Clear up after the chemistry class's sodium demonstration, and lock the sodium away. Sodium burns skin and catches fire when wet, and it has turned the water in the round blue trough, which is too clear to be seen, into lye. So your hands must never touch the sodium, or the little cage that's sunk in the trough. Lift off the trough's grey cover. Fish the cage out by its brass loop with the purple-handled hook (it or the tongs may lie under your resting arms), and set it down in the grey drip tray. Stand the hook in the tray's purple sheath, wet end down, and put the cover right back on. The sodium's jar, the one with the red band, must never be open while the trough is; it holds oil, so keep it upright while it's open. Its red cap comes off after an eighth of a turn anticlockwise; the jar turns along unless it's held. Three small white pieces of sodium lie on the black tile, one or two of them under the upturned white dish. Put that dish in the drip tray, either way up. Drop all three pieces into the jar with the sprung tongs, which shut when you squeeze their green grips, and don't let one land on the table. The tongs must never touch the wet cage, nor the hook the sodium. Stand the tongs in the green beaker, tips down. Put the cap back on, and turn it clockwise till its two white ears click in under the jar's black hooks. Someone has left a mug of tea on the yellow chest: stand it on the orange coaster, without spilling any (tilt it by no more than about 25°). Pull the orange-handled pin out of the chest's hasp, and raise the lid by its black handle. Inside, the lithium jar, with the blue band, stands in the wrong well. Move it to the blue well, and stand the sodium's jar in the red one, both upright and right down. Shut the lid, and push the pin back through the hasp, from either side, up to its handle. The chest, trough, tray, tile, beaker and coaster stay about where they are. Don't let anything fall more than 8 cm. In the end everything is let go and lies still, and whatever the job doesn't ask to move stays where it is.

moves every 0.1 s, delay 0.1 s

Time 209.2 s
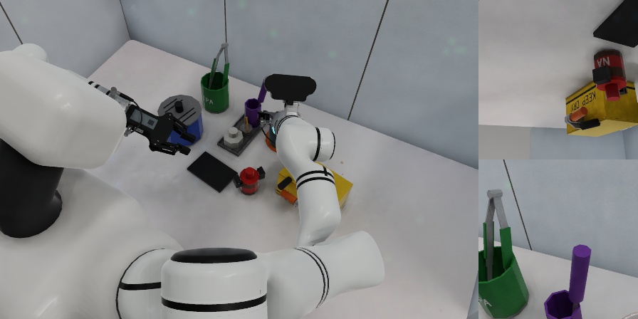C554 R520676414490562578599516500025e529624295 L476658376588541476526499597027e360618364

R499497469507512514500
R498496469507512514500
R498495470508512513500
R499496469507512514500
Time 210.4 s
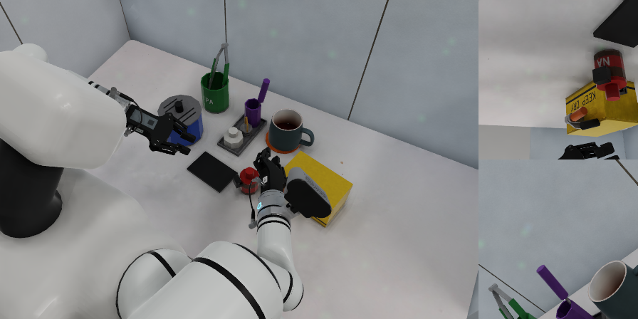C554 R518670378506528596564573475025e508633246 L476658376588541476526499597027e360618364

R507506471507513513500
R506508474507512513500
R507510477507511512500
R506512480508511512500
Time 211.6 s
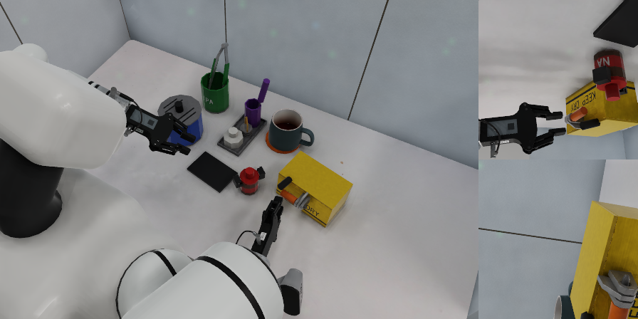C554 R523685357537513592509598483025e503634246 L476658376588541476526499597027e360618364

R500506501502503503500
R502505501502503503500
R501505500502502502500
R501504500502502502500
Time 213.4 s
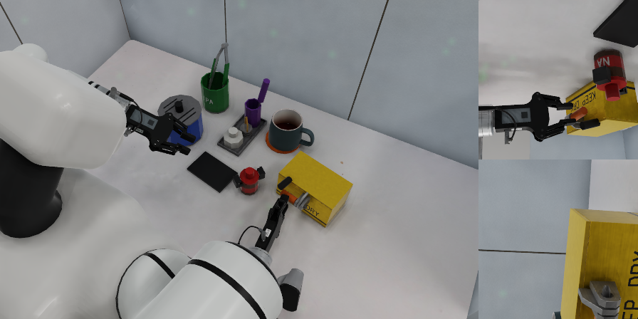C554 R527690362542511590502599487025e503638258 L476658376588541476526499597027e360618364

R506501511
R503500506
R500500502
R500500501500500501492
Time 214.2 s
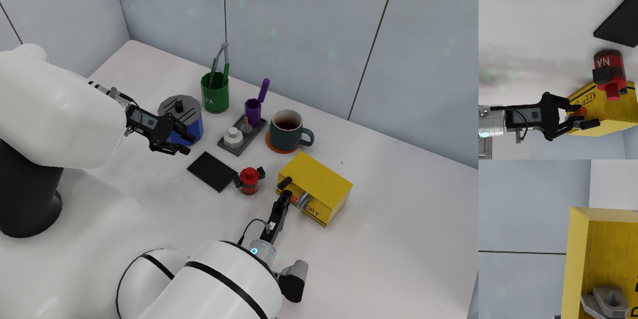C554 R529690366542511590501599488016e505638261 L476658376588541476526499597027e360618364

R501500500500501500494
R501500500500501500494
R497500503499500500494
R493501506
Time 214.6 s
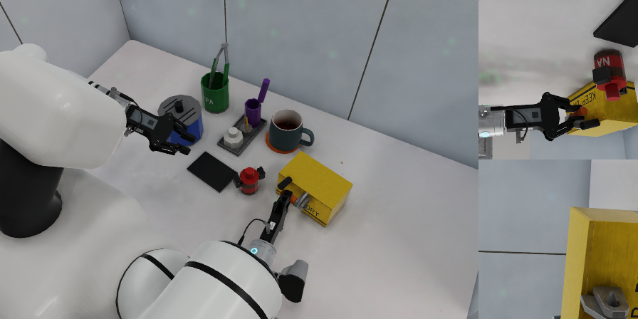C554 R529690366542511590502599487016e505638261 L476658376588541476526499597027e360618364

R490502507499498498490
R487503508498495497490
R484504509497493498490
R482505509498492498490
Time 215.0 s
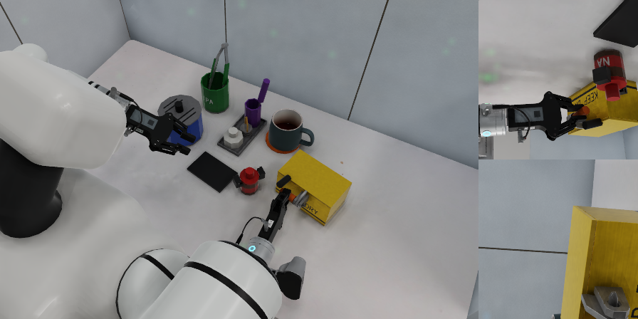C554 R528690367542511590504599486016e505639262 L476658376588541476526499597027e360618364

R481505504498493499490e506499503
R480505500498495500490e504499500
R484504496498497501490
R489503494
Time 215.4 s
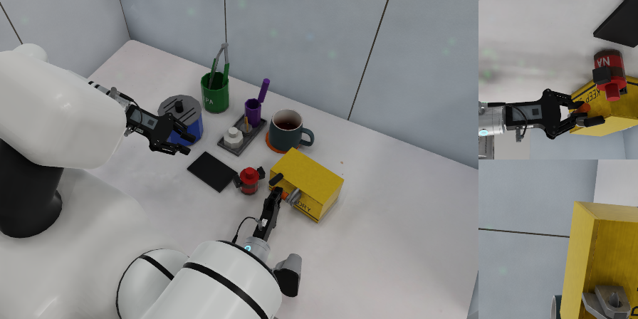C554 R524690368537511592506599486016e507638262 L476658376588541476526499597027e360618364

R491503493
R493503493
R494502494
R495502494
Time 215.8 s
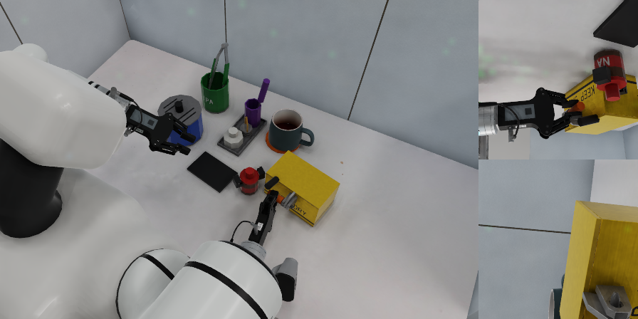C554 R521690366536512593505599485016e507638260 L476658376588541476526499597027e360618364

R495502494
R495501494
R497501497
R498502499
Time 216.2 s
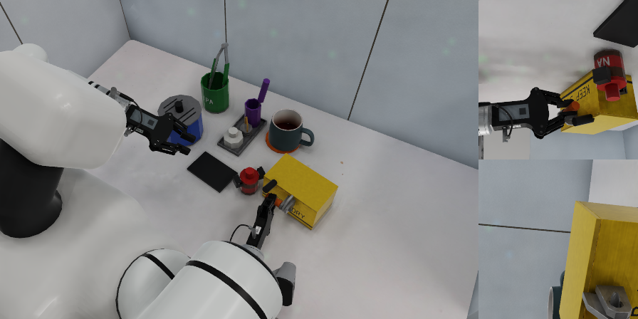C554 R520690364536512593505599485016e506638258 L476658376588541476526499597027e360618364

R498502499
R498501500
R498501500
R498502500
R498502500
R498501500
R498501500
R498502500
R498502500
R498501500
R498501500
R502501501501501503490
R506500502502503506490
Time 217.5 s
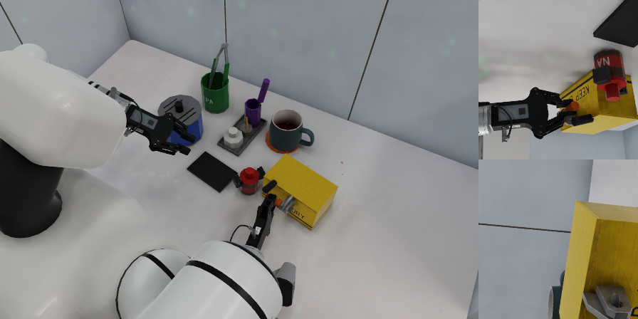C554 R520690363536512593505599485016e506638258 L476658376588541476526499597027e360618364

R509499503502504506490
R512499504502504507490
R512499503502504505490
R513500503501504502490
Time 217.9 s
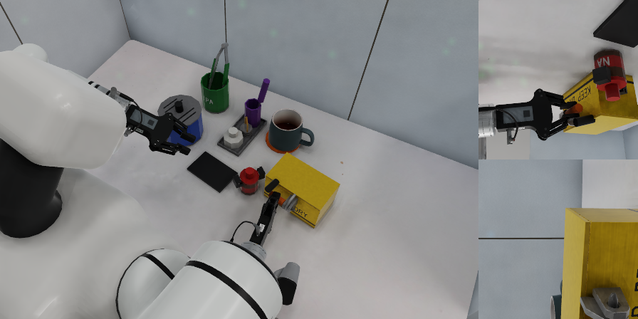C554 R523690365538513592496599488016e507638259 L476658376588541476526499597027e360618364

R509500501
R508500501
R509501501500502500490
R511500501
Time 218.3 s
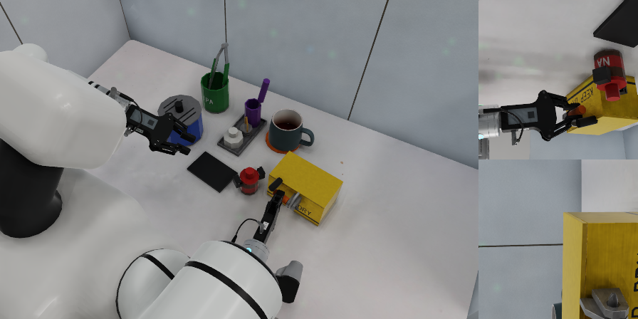C554 R525689366540513591495599488016e507638260 L476658376588541476526499597027e360618364

R511500500500503501490
R511500500500503501490
R511500500500503500490
R510500500500503500490e505500507
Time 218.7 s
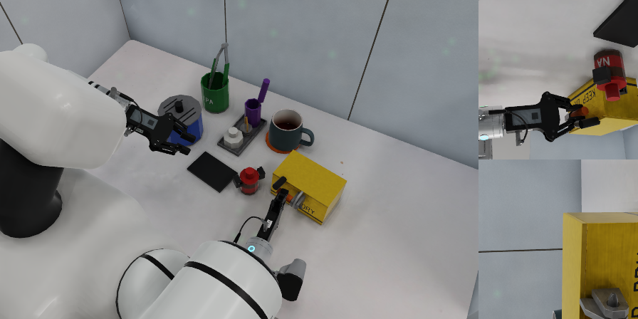C554 R527689367541513590494599488016e507638260 L476658376588541476526499597027e360618364

R507500499e504500506
R506500499
R505500498
R505500498
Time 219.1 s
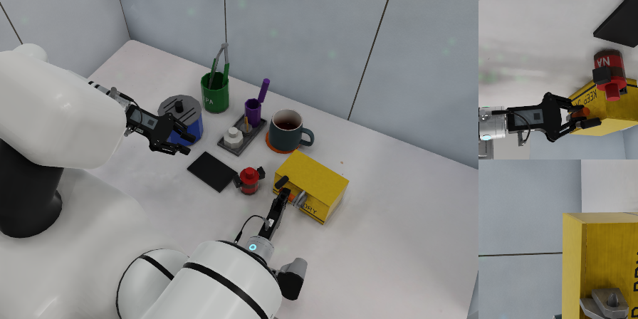C554 R528689367542513590494599488016e508638262 L476658376588541476526499597027e360618364

R505500498
R505500498
R505500498
R505500498
R504500499
R503500499
R502500499
R502500499
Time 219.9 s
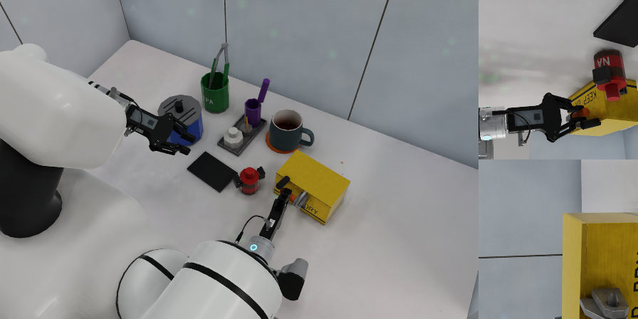C554 R529689367543513589494599489016e509638261 L476658376588541476526499597027e360618364

R502500499
R502500499
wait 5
R499500500500496500490
R498500499500492500490
R496501500500492499490
R494501502500494499490
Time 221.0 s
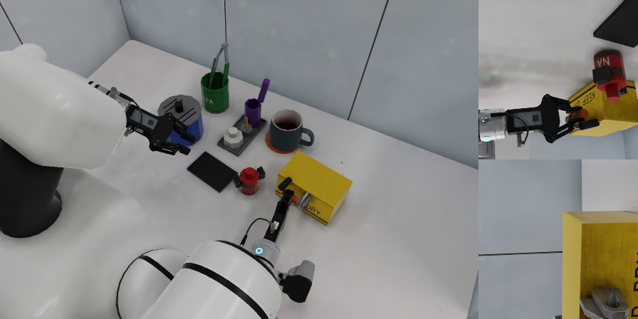C554 R530689366538513592494599489016e512637260 L476658376588541476526499597027e360618364

R493501504500496500490
R492501505
R490501506
R489501506
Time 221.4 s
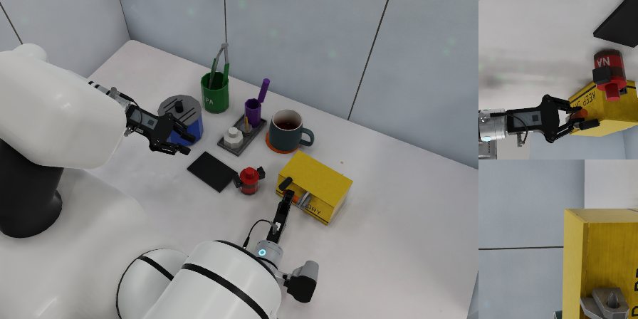C554 R530689366536512593496599489016e514636261 L476658376588541476526499597027e360618364

R489501506
R491500505
R492500504
R492501503
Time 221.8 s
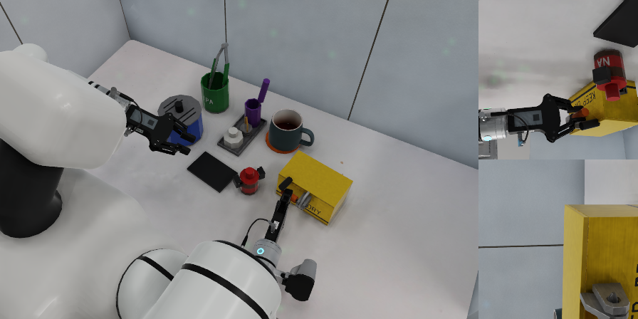C554 R529689367536512593496599489016e513637261 L476658376588541476526499597027e360618364

R492501503
R492501503
R492501503
R492500503
R493500503
R495500502
R496500501
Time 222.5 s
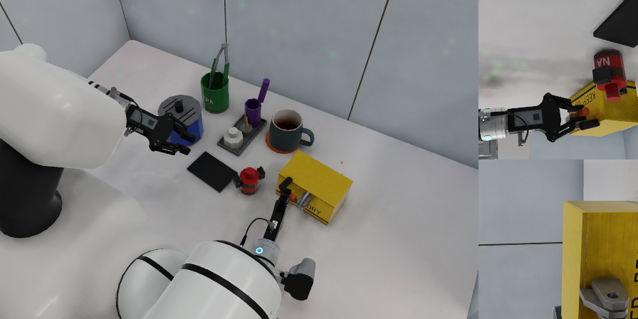C554 R528690367535512593495599489016e513637261 L476658376588541476526499597027e360618364

R496500502
R496500502
R497500501
R498500501
R498500501
R498500501
R498500501
R498500501
hold
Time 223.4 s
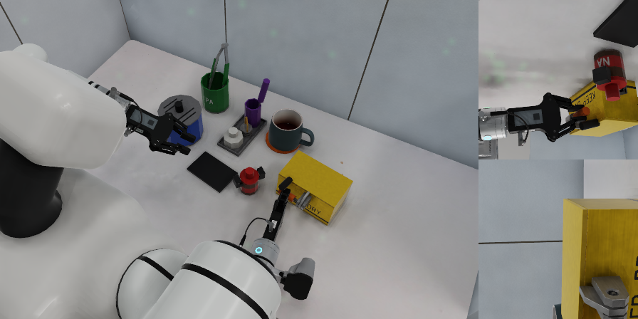C554 R528690367535512593495599489016e513637261 L476658376588541476526499597027e360618364

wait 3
R497500502
R495500504499500499490
R493501505
R494501505
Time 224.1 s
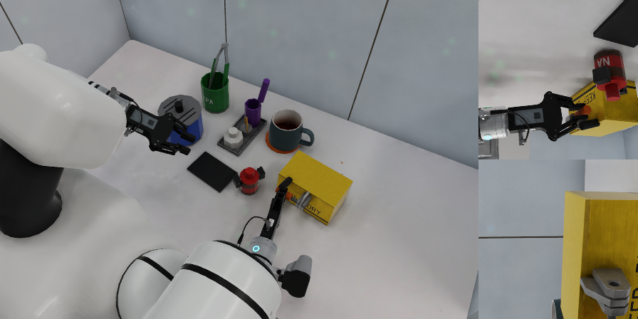C554 R526690368534513593497599488016e512637262 L476658376588541476526499597027e360618364

R497501503
R497501502499501499490
R497500503
R497500503
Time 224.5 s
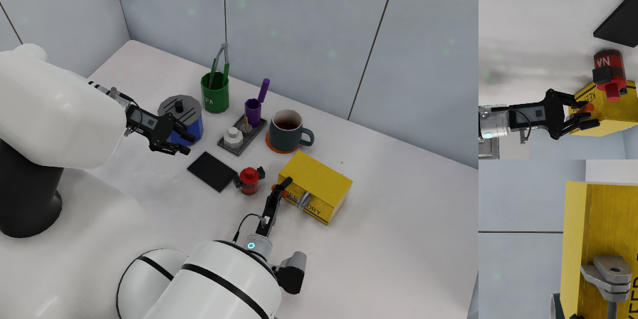C554 R524690370534513593498599487016e511638263 L476658376588541476526499597027e360618364

R498501502
R498501502
R498500503
R500499502
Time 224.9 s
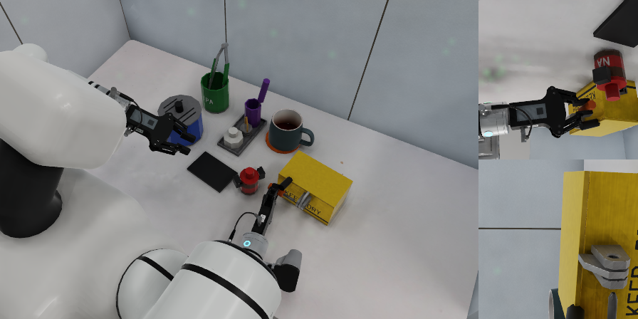C554 R522690371534513593497599487016e509638264 L476658376588541476526499597027e360618364

R502499500
R502500500
R502500500
R502499500
R502499500
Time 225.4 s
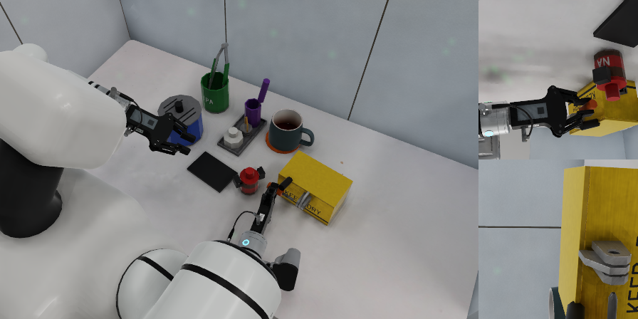C554 R522690371535513593497599487016e509638264 L476658376588541476526499597027e360618364

R503500499
R503500499
R502500499
R502500499
R502500499
R502500499
R502500499
R495500491
R488500482
R487501482495498501490
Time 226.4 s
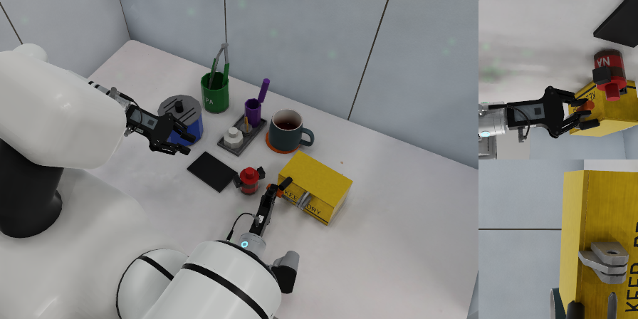C554 R520690369535513593497599487016e509638262 L476658376588541476526499597027e360618364

R492501485490498501490
R498502487487498502490
R499503489487498503490
R499502491488498503490
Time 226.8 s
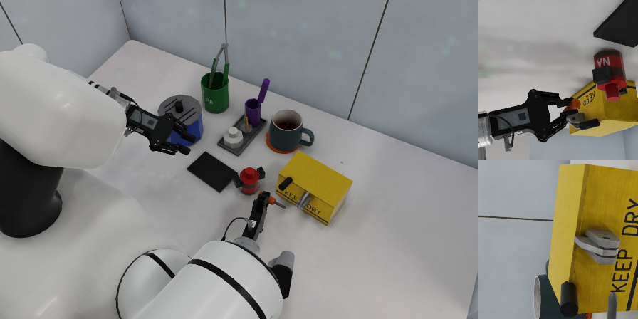C554 R516690364532526591497596473016e509635251 L476658376588541476526499597027e360618364

R498503492488498503490e488493478
R498502492488499504490e485494481
R497503492488499504490
R496502493489499505490
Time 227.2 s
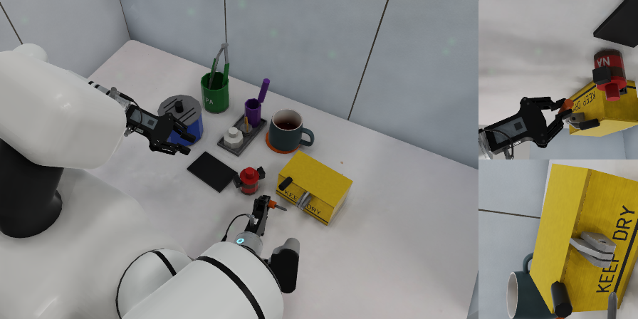C554 R516690361528543585497589455016e507632244 L476658376588541476526499597027e360618364

R497501493489499505490
R498501493488498504490
R499500494488497503490
R500500494487496503490
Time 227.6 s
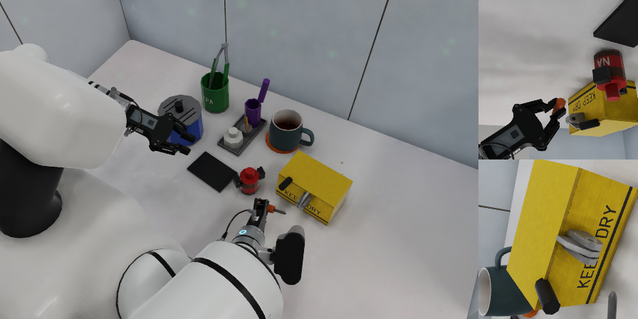C554 R515691358524559577494580440016e515631246 L476658376588541476526499597027e360618364

R500501493486496503490
R504501492485495503490
R505501491484493504490
R508501491484493504490
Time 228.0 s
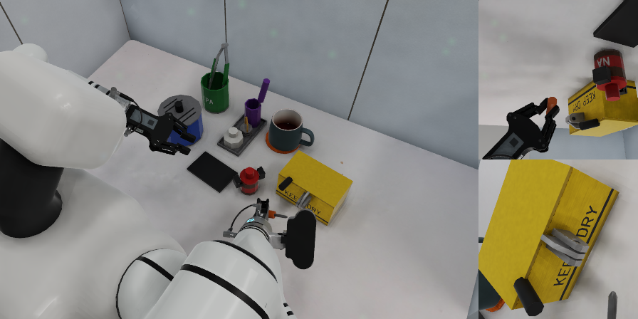C554 R516692354515576563494565424016e529628256 L476658376588541476526499597027e360618364

R509502490484493505490e535477527
R511502490486492505490
R513503490487493505490
R515503491487493505490
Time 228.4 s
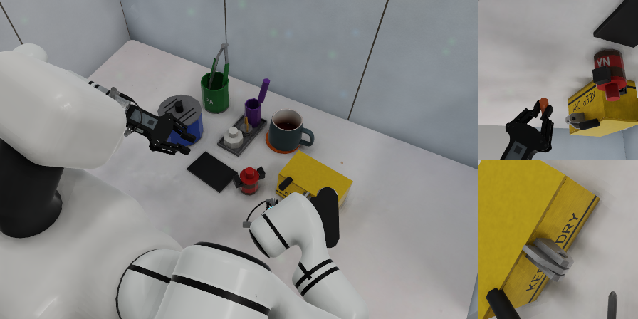C554 R519694350503589545499545411016e543618266 L476658376588541476526499597027e360618364

R515502492488493505490
R516502492490494506490
R516502492490494506490
R517503492489494506490
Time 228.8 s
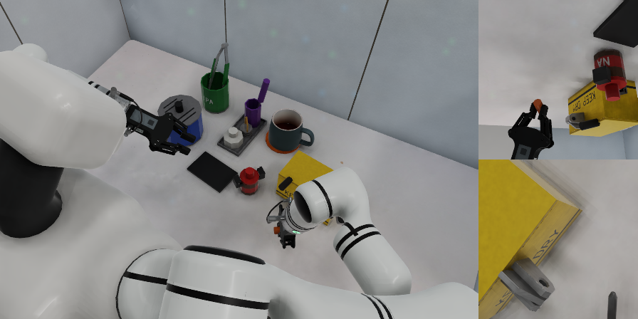C554 R525696345491595528506529405015e551608273 L476658376588541476526499597027e360618364

R516503493489494507490
R516503492489494507490
R516503492489493507490
R515503492489493507490
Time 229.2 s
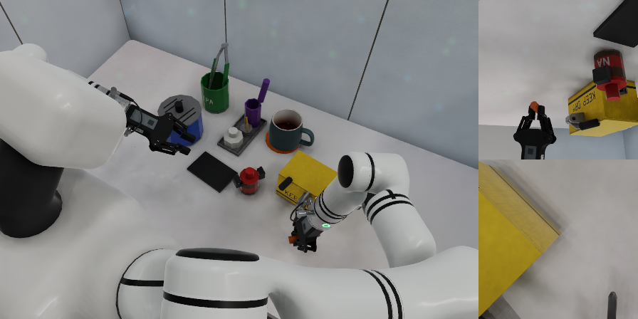C554 R533698340480597510515513402015e553603281 L476658376588541476526499597027e360618364

R512503493489494508490
R506501497493496505490
R500505501496498503490
R500510500498498502490
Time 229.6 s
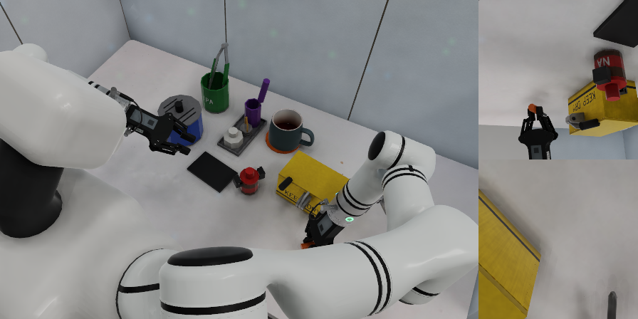C554 R538699337472596496522502402015e551602292 L476658376588541476526499597027e360618364

R500510499498499501490
R500508499498499501490
R499505500
R498504501
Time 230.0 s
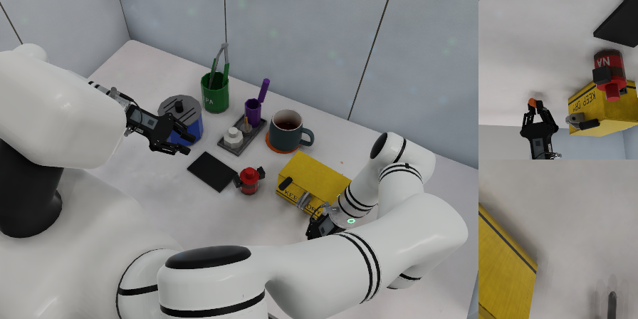C554 R539703337471595493523500403016e548604296 L476658376588541476526499597027e360618364

R499505501
R499506500
R499506500
R500506500
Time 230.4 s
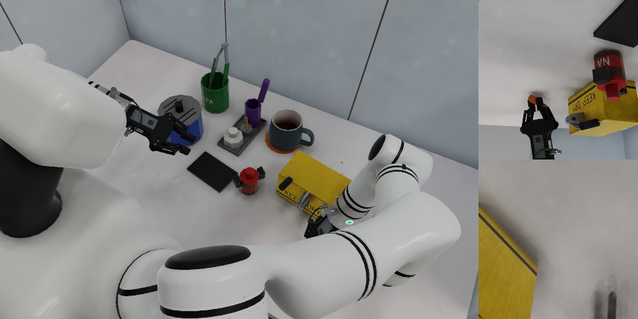C554 R538705337470595493523500403016e547605297 L476658376588541476526499597027e360618364

R500504500
hold
hold
R501501501500499500514
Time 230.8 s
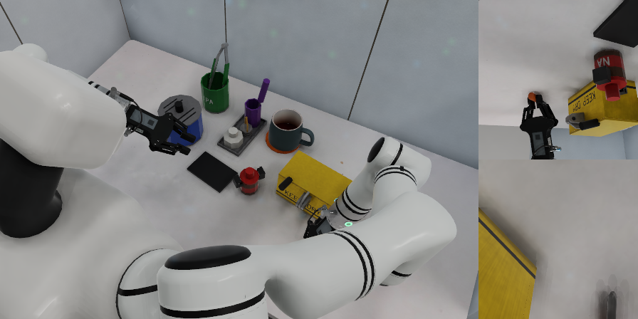C554 R538706337470595493523500403016e546605297 L476658376588541476526499597027e360618364

R501501501500499500512
R499500500500500500508
hold
hold
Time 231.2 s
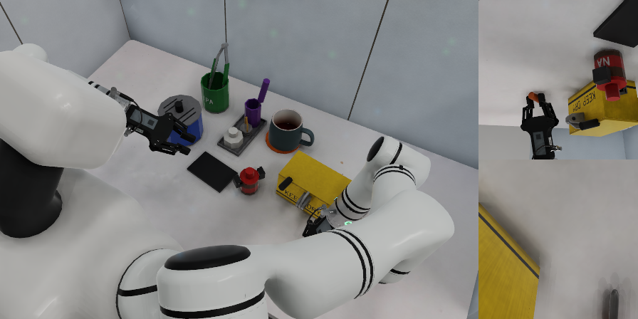C554 R538706337470595493524500403026e546605298 L476658376588541476526499597027e360618364

hold
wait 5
R500486501
R500471501501500500500
R499472505507504499520
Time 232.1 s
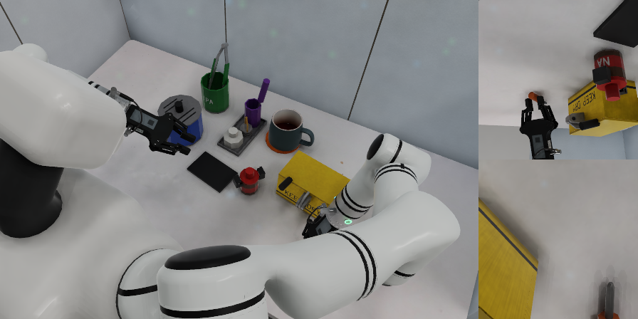C554 R537703337470595493524500403026e548604295 L476658376588541476526499597027e360618364

R496481507512508498520
R495488506514510498513
R496491507515511498500
R495492508515510498500
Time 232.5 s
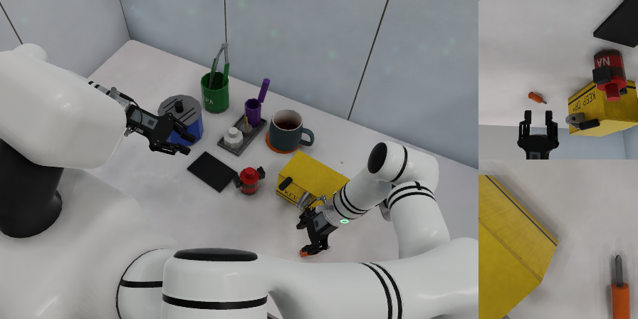C554 R535695341473595513512516402046e554602280 L476658376588541476526499597027e360618364

R494492508515510498500
R494491508515510498500
R494492508515510498500
R494492509515511498500e483517463
